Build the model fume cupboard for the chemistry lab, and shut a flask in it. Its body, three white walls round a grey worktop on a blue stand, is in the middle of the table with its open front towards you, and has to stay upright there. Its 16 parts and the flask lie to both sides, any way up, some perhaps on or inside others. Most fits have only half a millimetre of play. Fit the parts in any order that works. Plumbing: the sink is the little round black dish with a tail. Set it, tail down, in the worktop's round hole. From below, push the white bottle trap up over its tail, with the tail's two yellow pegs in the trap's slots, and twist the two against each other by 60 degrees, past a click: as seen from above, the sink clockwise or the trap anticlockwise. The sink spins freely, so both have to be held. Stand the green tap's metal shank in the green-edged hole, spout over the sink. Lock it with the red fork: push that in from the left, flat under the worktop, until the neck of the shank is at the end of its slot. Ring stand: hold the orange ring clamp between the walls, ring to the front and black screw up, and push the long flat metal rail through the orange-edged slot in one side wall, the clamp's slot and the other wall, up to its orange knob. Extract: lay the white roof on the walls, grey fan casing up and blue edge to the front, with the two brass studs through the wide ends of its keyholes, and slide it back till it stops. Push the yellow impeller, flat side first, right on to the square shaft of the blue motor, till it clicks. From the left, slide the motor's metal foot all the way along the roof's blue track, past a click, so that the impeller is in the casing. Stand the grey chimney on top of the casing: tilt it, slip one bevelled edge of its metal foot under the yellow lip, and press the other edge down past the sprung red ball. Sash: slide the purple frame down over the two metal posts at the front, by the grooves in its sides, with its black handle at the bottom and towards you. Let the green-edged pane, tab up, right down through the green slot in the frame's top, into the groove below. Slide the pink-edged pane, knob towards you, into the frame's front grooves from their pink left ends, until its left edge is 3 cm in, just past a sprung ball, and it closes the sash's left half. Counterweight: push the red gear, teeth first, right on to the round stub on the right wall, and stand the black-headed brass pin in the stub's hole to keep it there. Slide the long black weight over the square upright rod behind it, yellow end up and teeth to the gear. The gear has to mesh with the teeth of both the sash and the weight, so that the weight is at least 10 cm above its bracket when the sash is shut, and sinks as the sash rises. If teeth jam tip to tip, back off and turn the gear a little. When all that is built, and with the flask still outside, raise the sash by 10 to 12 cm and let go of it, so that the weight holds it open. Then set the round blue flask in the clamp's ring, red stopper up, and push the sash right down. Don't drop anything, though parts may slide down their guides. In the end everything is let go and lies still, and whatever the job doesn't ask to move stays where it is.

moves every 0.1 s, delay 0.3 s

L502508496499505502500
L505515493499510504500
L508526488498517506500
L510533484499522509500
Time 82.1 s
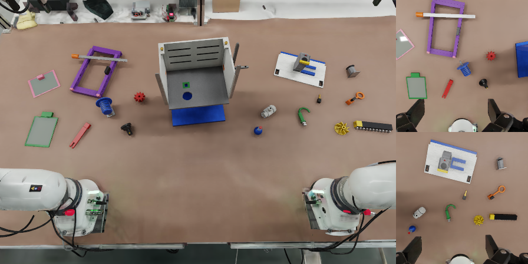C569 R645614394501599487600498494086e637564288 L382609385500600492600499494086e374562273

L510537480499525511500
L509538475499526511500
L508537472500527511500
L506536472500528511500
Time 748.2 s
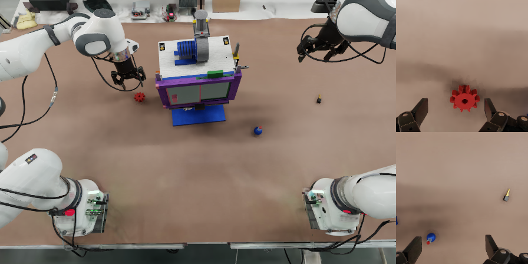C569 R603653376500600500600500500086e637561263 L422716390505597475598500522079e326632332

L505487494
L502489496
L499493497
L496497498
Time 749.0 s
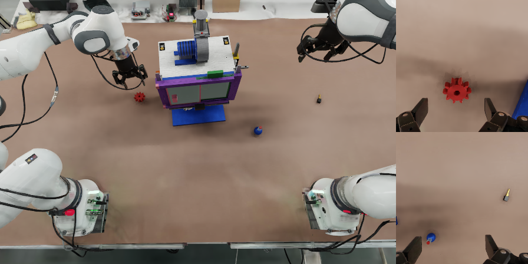C569 R603653376500600500600500500086e637561263 L425712388508596474597498525079e327631332

L497502500
L498502500
hold
hold
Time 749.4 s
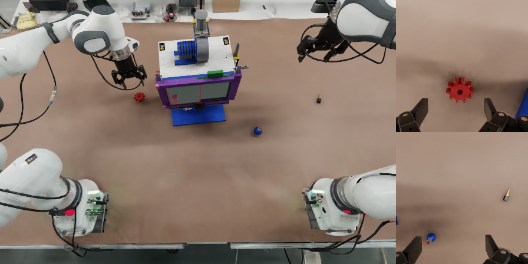C569 R603653376500600500600500500086e637561263 L423712388506597475597501524079e327629332

hold
hold
L502499500
L502499500
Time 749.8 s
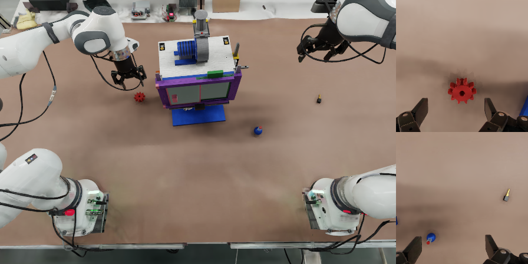C569 R603653376500600500600500500086e637561263 L423713388506597475597501524079e327629332

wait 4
L503511496
L505521492
L505521492
L505526492
L505526494
L506526496
L506525498
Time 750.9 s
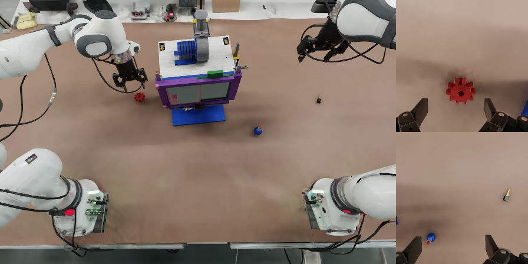C569 R603653376500600500600500500086e637561263 L424717386506596473597501524079e327629332

L506520500
L507517501
L507516502
L507516502e501510503
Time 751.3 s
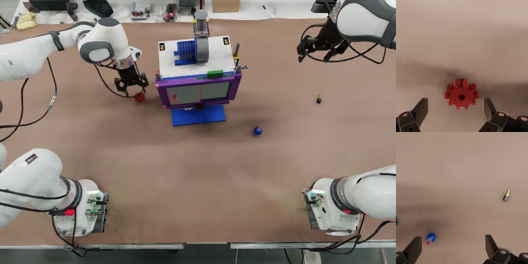C569 R603653376500600500600500500086e637561263 L424722383506596473597501524079e327630332

L506517502e502509503
L506518501
L505517501
L504513503503500501500
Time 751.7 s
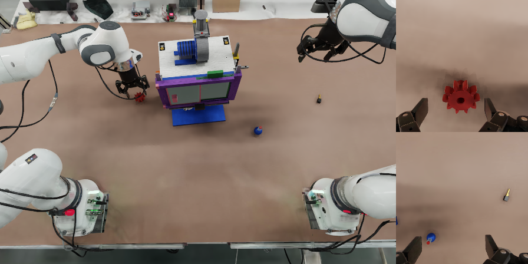C569 R603653376500600500600500500086e637561263 L425724383507596473597500524079e326631332

L505510504503500501500
L505508505503500501500
L505507505503500501500
L504507505503500501500
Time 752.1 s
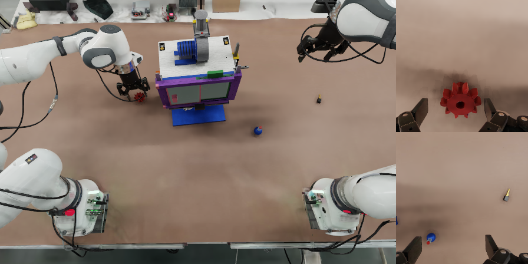C569 R603653376500600500600500500086e637561263 L425727382507596472597500524079e326632332

L504507505503500501500
L505506503
L506505501
L504504500
L502502501
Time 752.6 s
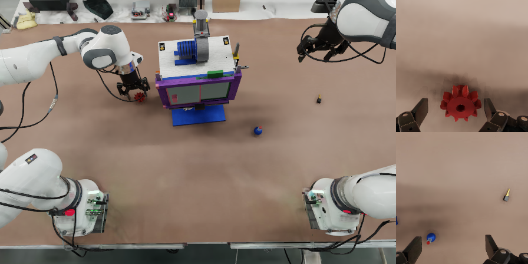C569 R603653376500600500600500500086e637561263 L425728383506597475597500524079e326633332

hold
L498499502
L497499503
L497499503
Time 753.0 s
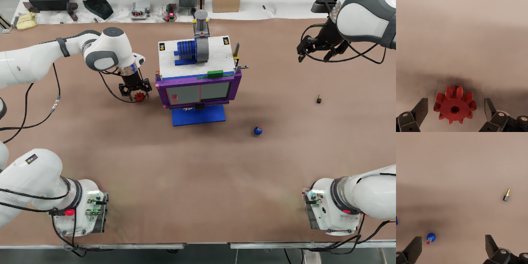C569 R603653376500600500600500500086e637561263 L427729382507597475597499524079e327634332

L497499502
L498499501
L498499500
L499499499
